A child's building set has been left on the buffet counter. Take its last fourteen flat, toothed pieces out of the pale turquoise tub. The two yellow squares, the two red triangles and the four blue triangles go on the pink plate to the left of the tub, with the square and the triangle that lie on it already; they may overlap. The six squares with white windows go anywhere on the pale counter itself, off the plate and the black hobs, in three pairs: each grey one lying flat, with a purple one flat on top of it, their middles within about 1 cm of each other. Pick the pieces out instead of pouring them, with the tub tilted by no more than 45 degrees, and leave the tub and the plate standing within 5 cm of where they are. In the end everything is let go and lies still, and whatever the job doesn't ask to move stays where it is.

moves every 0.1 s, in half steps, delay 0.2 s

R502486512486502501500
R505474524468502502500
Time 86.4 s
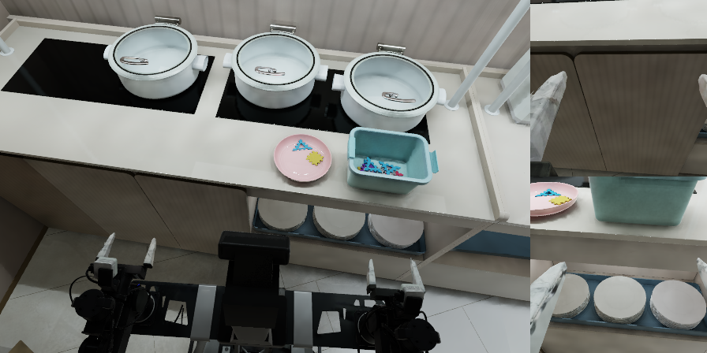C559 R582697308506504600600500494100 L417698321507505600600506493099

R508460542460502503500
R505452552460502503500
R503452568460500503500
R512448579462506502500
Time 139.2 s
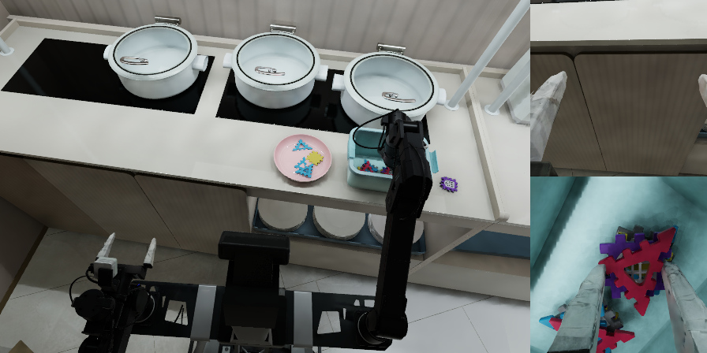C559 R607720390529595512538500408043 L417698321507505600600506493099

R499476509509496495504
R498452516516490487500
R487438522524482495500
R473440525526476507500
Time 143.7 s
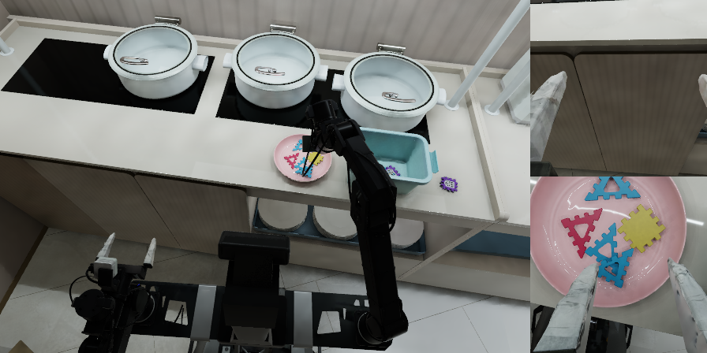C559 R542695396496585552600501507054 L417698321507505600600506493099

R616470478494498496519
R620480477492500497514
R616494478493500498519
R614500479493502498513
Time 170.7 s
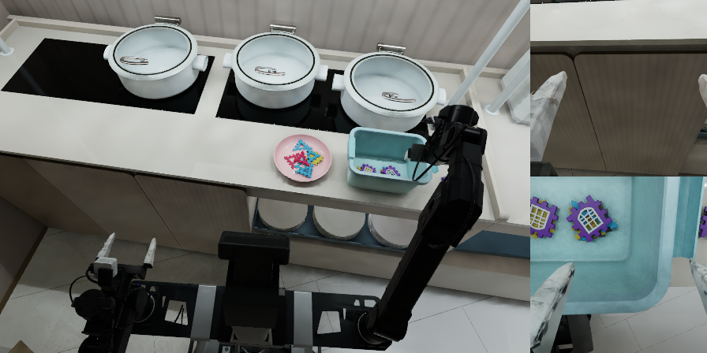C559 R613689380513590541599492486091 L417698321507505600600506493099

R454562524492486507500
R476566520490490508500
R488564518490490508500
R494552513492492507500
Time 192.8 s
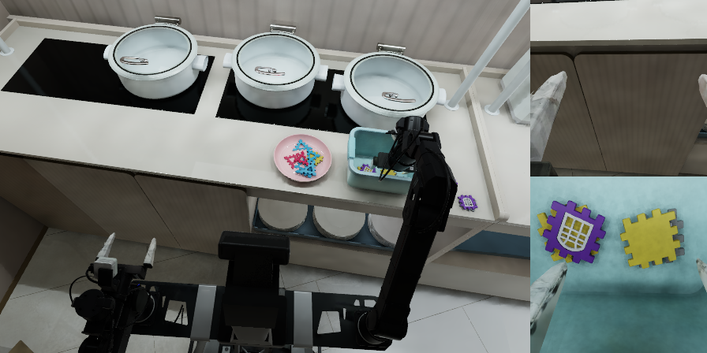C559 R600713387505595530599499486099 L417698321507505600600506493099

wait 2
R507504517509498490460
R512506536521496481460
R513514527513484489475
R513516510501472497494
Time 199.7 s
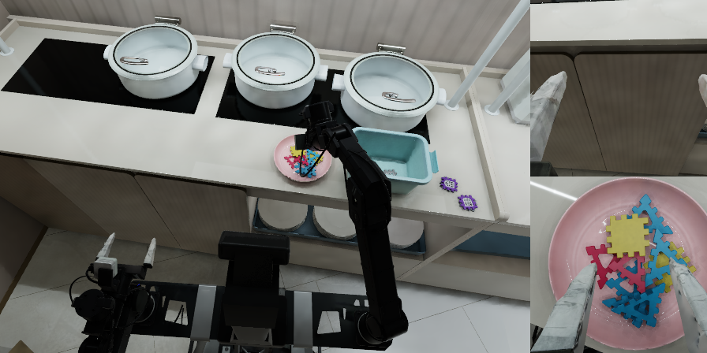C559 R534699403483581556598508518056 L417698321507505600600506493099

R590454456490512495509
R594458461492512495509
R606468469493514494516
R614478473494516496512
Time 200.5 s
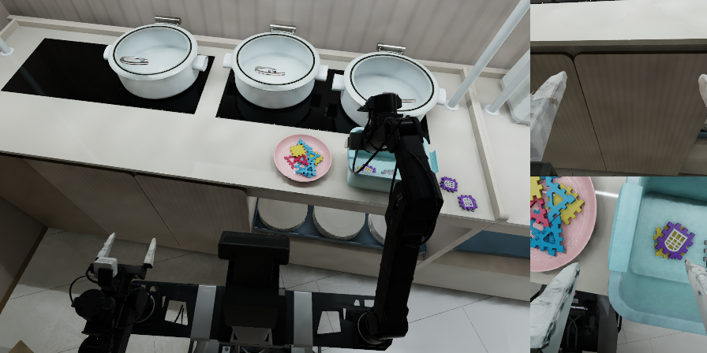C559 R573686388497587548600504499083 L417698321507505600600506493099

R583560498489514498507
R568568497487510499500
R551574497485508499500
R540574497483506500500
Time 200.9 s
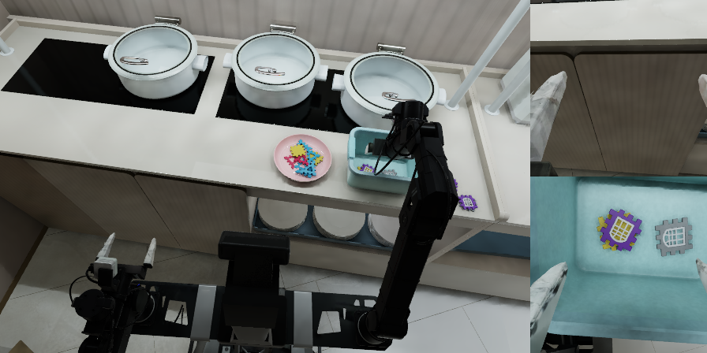C559 R591694387504591542599501489098 L417698321507505600600506493099

R527568498483504500500
R521562498486502501500
R513550499488500502500
R510542498490502502500
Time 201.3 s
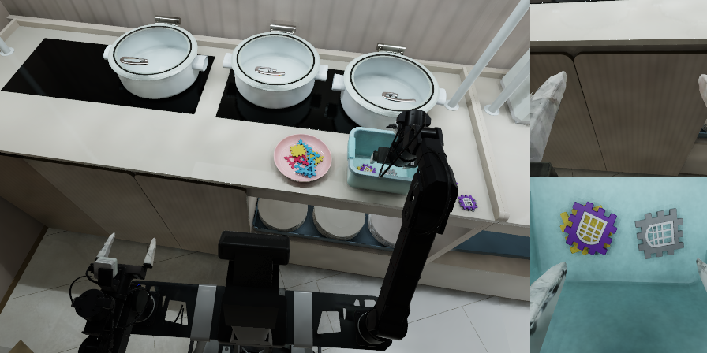C559 R598707387505594533599500486099 L417698321507505600600506493099

R504532500492500501500
R503524501494500500500
R502514499
R503506501
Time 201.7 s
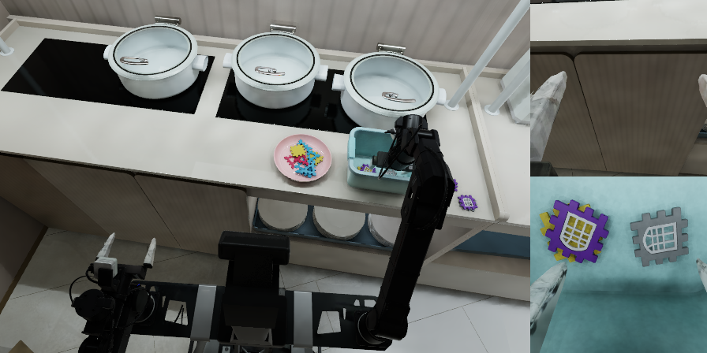C559 R600714387504596527599500485099 L417698321507505600600506493099

hold
hold
R511502513510502492462
R523502525521504483462
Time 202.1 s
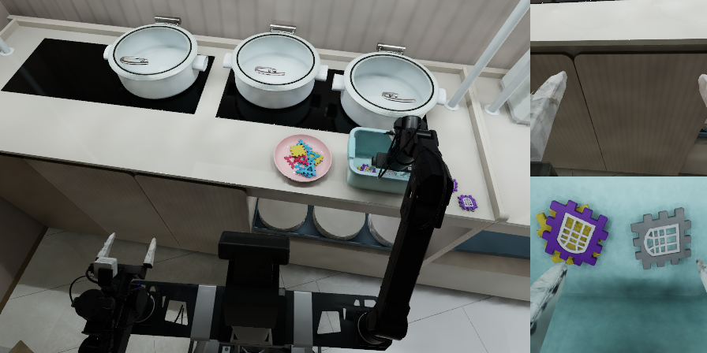C559 R600715387504596526599500485099 L417698321507505600600506493099

R527512513515502488476
R528520500506500498494
R524528491495500504500
R519530484486498508500
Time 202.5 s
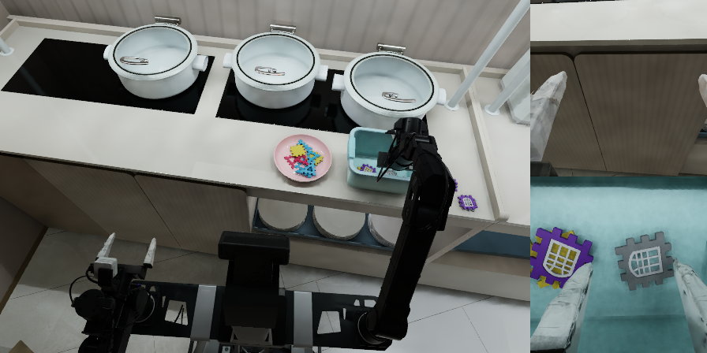C559 R604716391511593536599494484062 L417698321507505600600506493099

R508532486486498508500
R505528492487500505500
R502520495491500504500
R502516499
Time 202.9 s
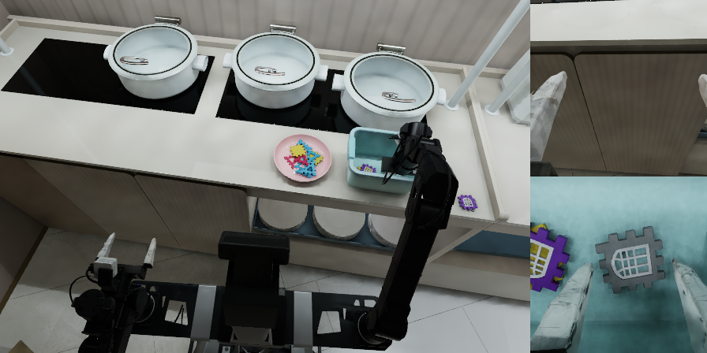C559 R607722388507595529599497485061 L417698321507505600600506493099

R502508499
R502504499
hold
hold
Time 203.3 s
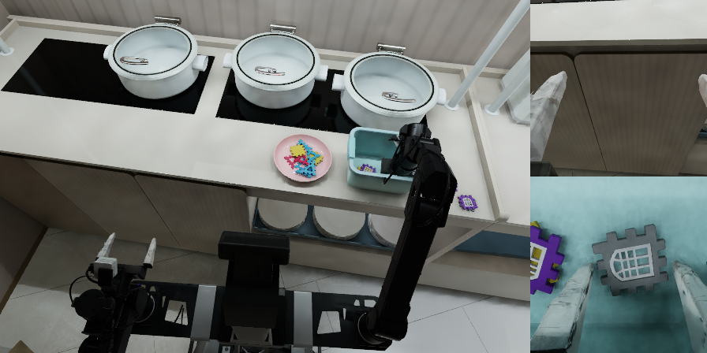C559 R607724388506596527599498485061 L417698321507505600600506493099

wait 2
R500504500496500500500
R500504500
R500504500496500500495
R500500500498500501495
R500500500500500500492
R500500500499500498492
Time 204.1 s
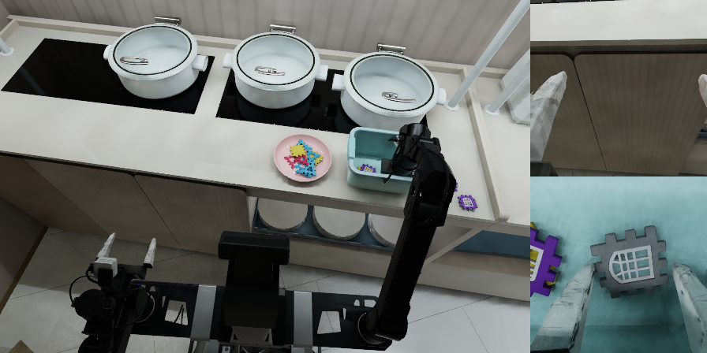C559 R607724388506597525599498485058 L417698321507505600600506493099

R499500498497500499492
R500500500500500500492
R501500502500500500492
R500500500500500500492
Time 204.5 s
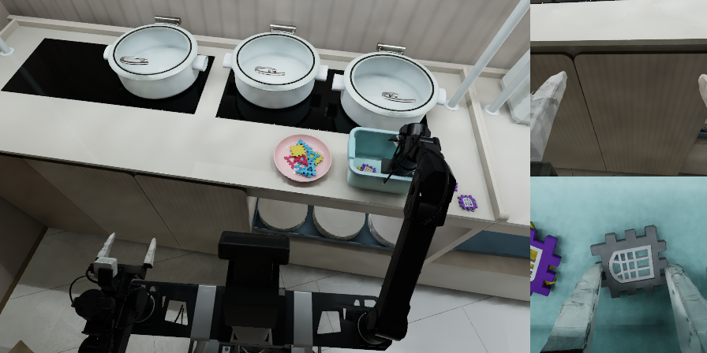C559 R607724388506597524599497485048 L417698321507505600600506493099

R500500500500500500495
R494476500501500497494
R489450500503500497504
R477420501510500492500
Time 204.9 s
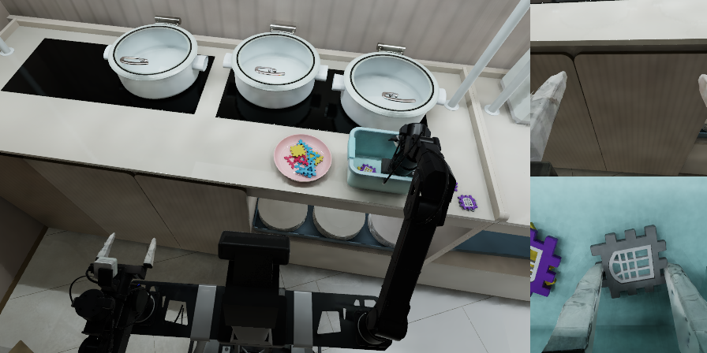C559 R607724388506597524599497485047 L417698321507505600600506493099

R470400499515502488500
R485388489517500489500
R510386481516498492500
R546396469513500495500
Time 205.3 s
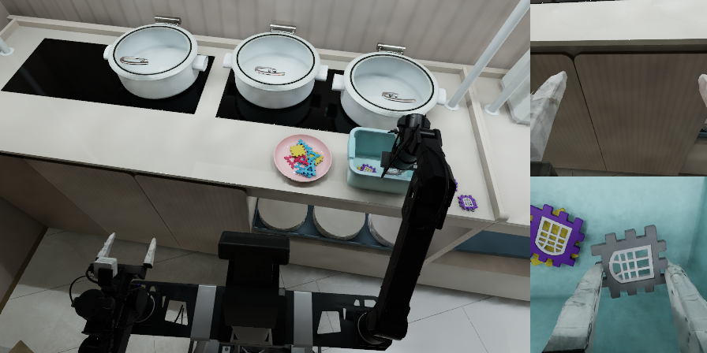C559 R603710387512595528599492485047 L417698321507505600600506493099

R567408463512500498500
R587432453510502498500
R596450450507502497500
R602480441
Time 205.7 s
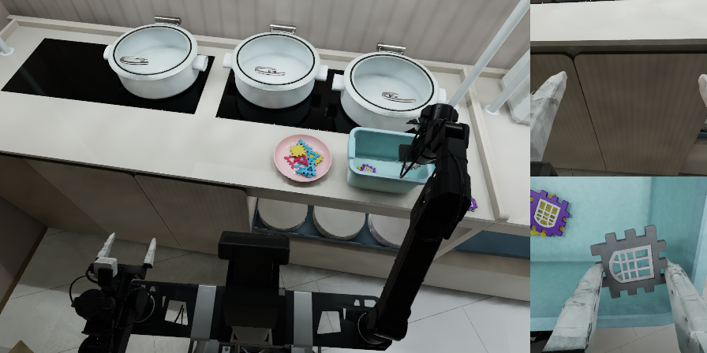C559 R612692381514592536599490486047 L417698321507505600600506493099

R602504441501504497500
R591538441494504500500
R578562448490502502500
R558582462487500505500
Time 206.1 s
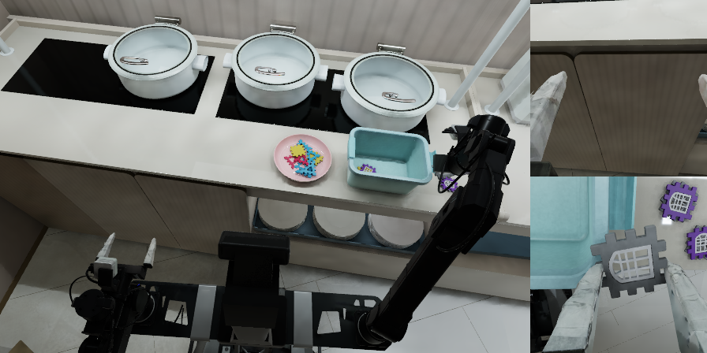C559 R631689370516591537598488486047 L417698321507505600600506493099

R544592474487500510500
R528592489487500511500
R518590497487500511500
R511576502491498510500
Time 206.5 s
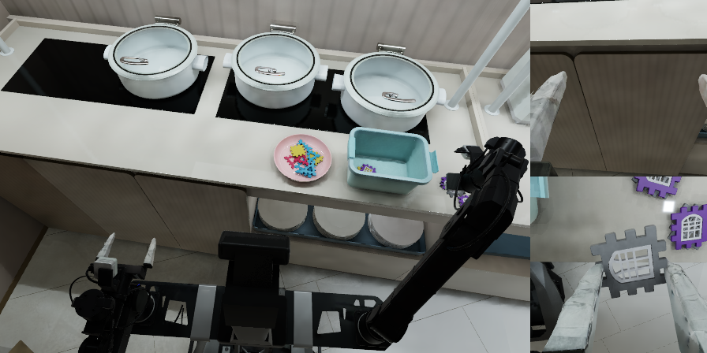C559 R642704364513594530599491488047 L417698321507505600600506493099

R508566503495498508500
R506554504496500506500
R503546503495500504500
R501534502
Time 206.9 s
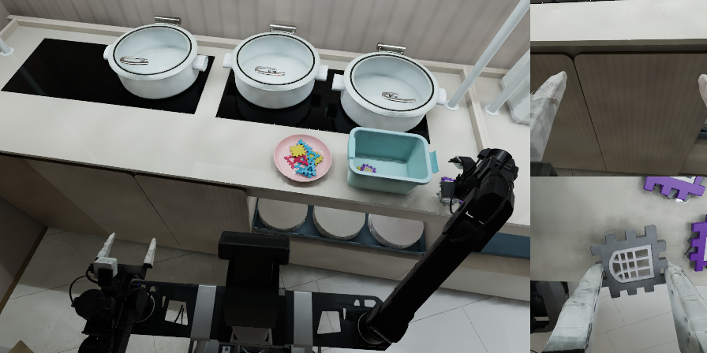C559 R644718364507596526599496489047 L417698321507505600600506493099

R500526500
R500514500498500501514
R499506498498500501512
R500502500500500500507
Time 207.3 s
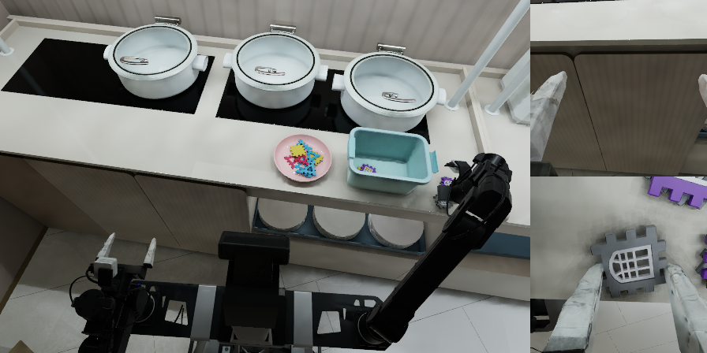C559 R645724365505597524599497489049 L417698321507505600600506493099

hold
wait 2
R497474499
R497448497502502499500
R494416500507502497500
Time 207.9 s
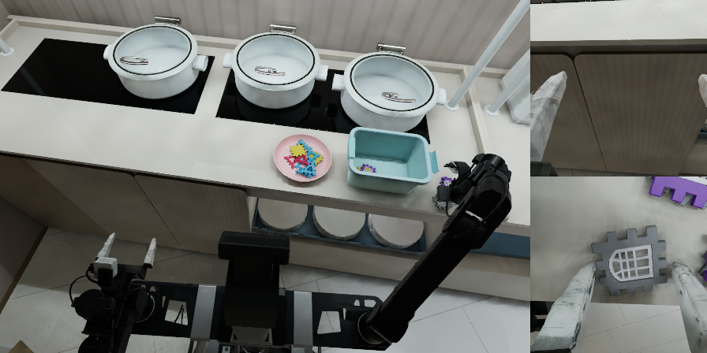C559 R645724364505597523599498489058 L417698321507505600600506493099

R490396502511504496500
R481388505513504495500
R472388511513504495500
R458404519514504497500
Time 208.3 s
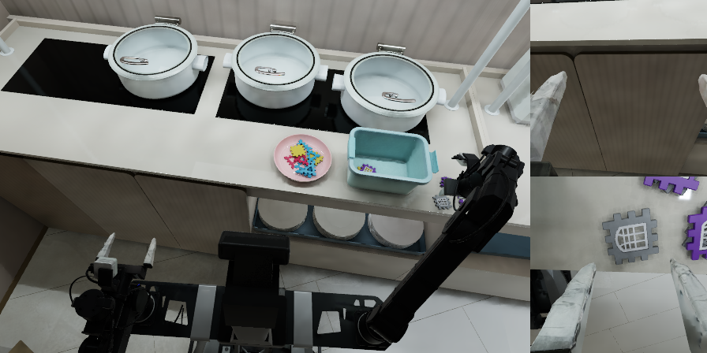C559 R643710364506596526599497487058 L417698321507505600600506493099

R454422524512504498500
R429442532510502498512
R411452541509502496512
R393474544506500498518
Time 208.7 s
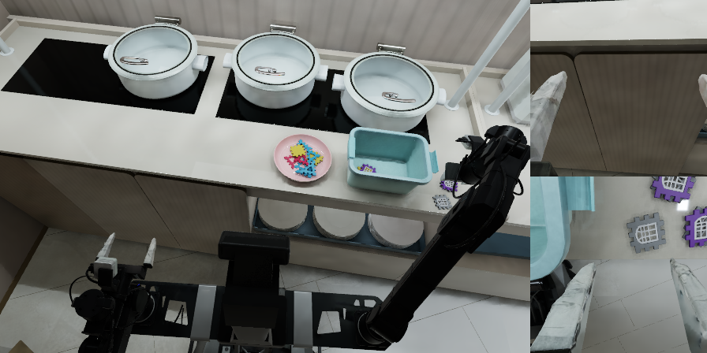C559 R635693367509594533598497483060 L417698321507505600600506493099

R388488544506500498513
R393508544504500499518
R400524541504500500512
R418544538503500503513
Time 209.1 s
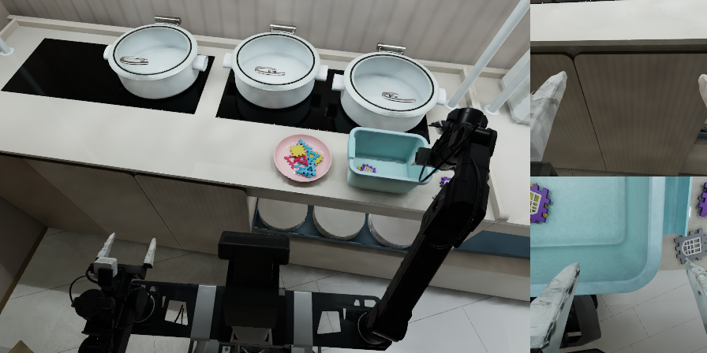C559 R615688376511592537598496480083 L417698321507505600600506493099

R433556532501500504508
R451560528499502503500
R460560524497502503500
R469556521493502505500
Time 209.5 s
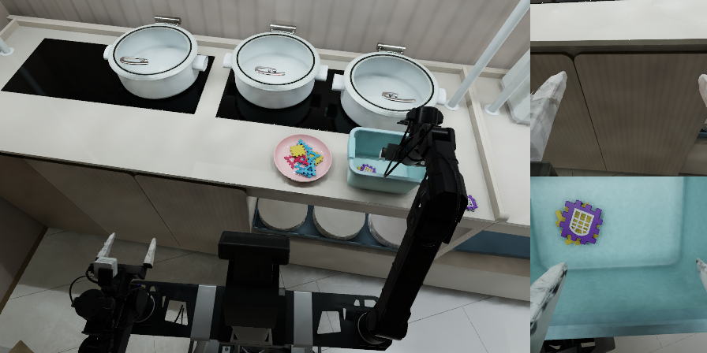C559 R600696384510591539598498478099 L417698321507505600600506493099

R474554516491502504500
R482544514492502501500
R485536510494502500500
R492528507494502502500
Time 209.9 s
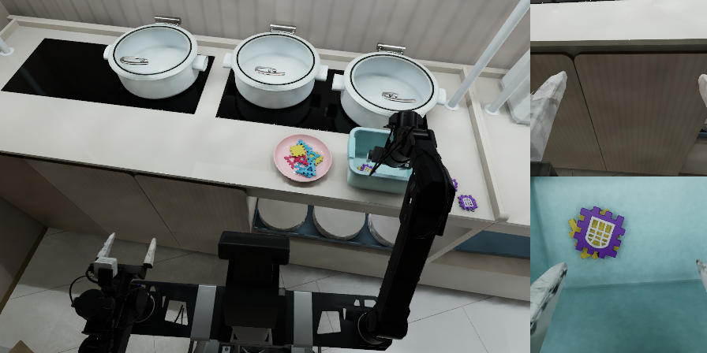C559 R595707387509593535597499477099 L417698321507505600600506493099

R496522506
R499512503
hold
hold
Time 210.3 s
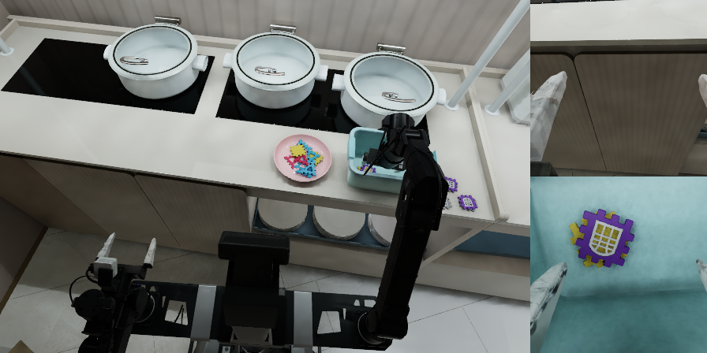C559 R593712389509594532597499476099 L417698321507505600600506493099

hold
R505506513509504507461
R512512525518508514461
R499524515505514509475
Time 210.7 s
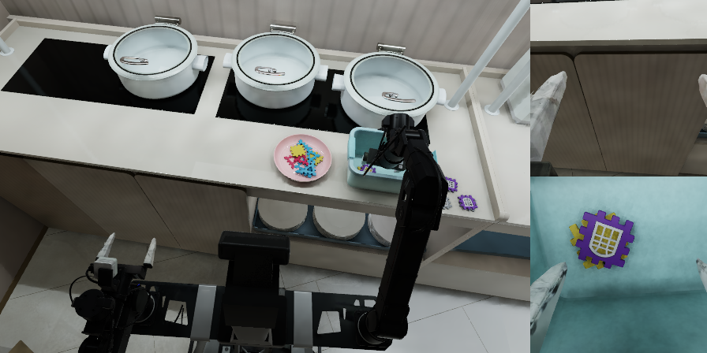C559 R593712389508594534597501476092 L417698321507505600600506493099

R484530504492518501494
R467532502487512499500
R468534502486508497500
R480526499489506498500
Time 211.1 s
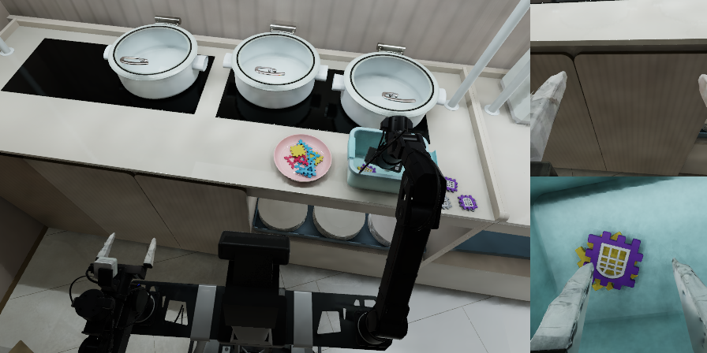C559 R592716392507593535594506466061 L417698321507505600600506493099

R487524499489504500500
R496518500492502501500
R498514501
R498506501
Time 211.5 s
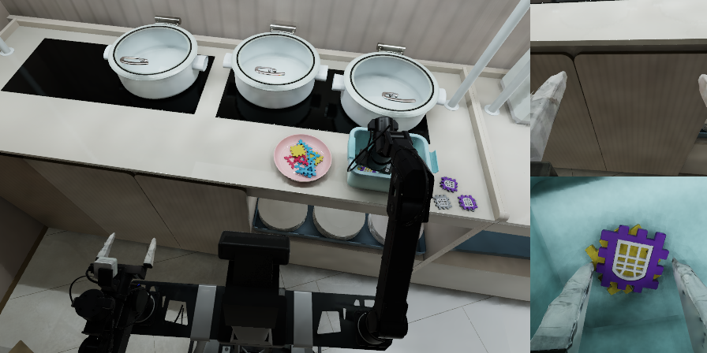C559 R588722392509596527592502461061 L417698321507505600600506493099

hold
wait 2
R502502499496500501500
R504502499
R505502502496500501495
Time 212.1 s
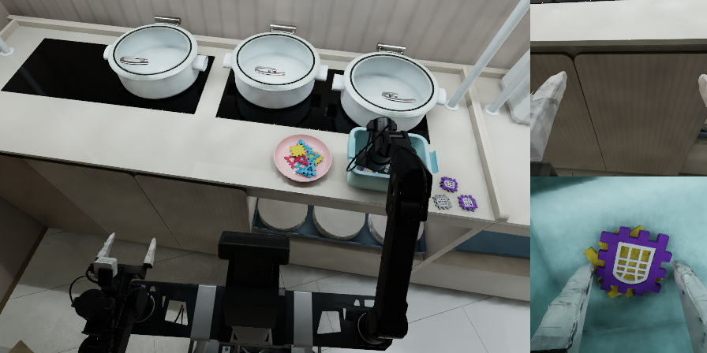C559 R588723392509596525592502461061 L417698321507505600600506493099

R503500501498500501495
R503500503500500500492
R503500501500500500492
R503500501500500500492
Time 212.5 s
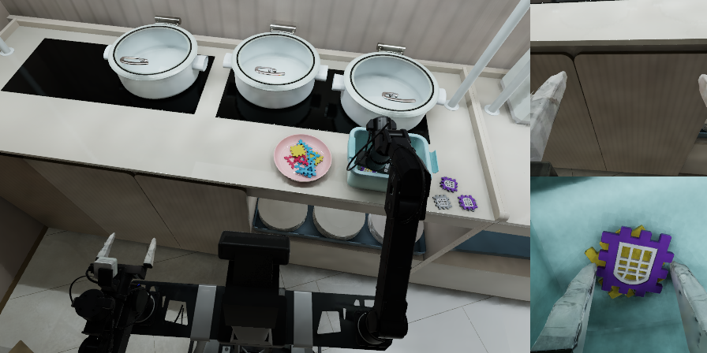C559 R588723392508597524592502461055 L417698321507505600600506493099

R503500501500500500492
R502500499500500500492
R502500499500500500492
R500500500500500500495
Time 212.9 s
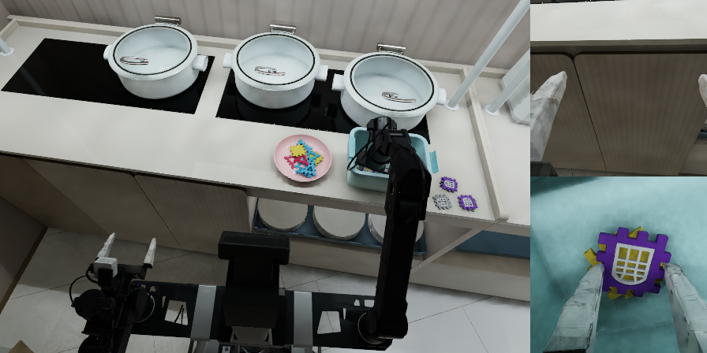C559 R588723392508597524592502461046 L417698321507505600600506493099

R500500500500500500495
R500500500500500500506
R504474499503500501504
R507446495506500500500
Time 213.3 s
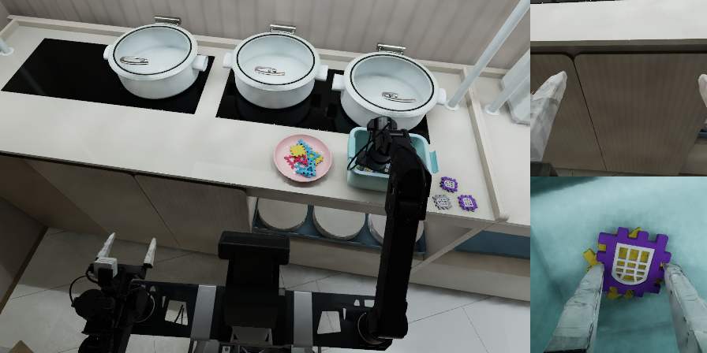C559 R588723392508597524592502461046 L417698321507505600600506493099

R525416492514500499500
R537398490518498497500
R557392482520500496500
R565396479519500495500
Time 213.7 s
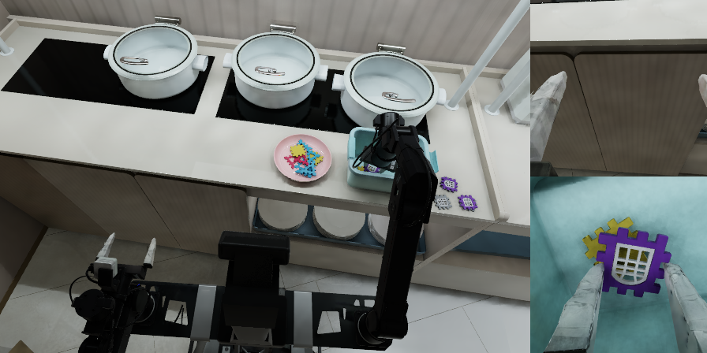C559 R591714390508596528592503462046 L417698321507505600600506493099

R582408472516500492500
R590420471513500490500
R601442463509504490500
R608458458509504490500
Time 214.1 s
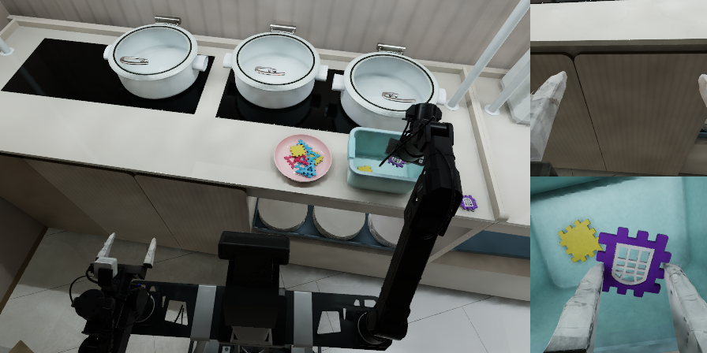C559 R605695386511592538593503464046 L417698321507505600600506493099

R609478449504504494500
R609492444500506496500
R601518439493506498500
R592538434489504500500
